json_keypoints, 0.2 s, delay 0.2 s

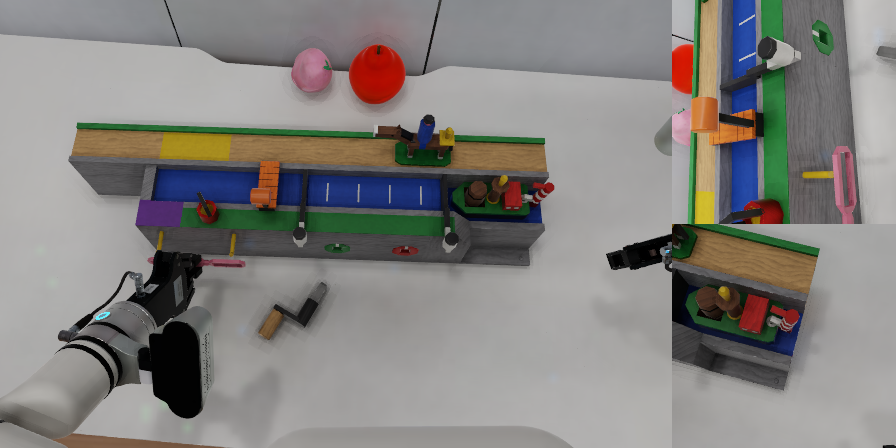R 342 -275 171, 20 7 -98, 33 -94 0, 39. L 321 229 97, 70 -16 -70, -71 -3 -70, 10. Camera 112 40 771, 38 2 -93, 6 -100 0
{"right": {"points": [317.7, -283.0, 287.8, 332.1, -247.0, 170.5, 351.5, -302.3, 170.6]}, "left": {"points": [237.0, 248.8, 180.9, 310.1, 228.7, 86.6, 331.4, 229.6, 107.7]}}

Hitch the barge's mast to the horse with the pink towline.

{"right": {"points": [317.8, -283.1, 287.9, 332.2, -246.7, 170.6, 351.8, -302.7, 170.7]}, "left": {"points": [259.7, 234.4, 234.4, 330.1, 219.7, 137.8, 344.4, 214.9, 151.0]}}
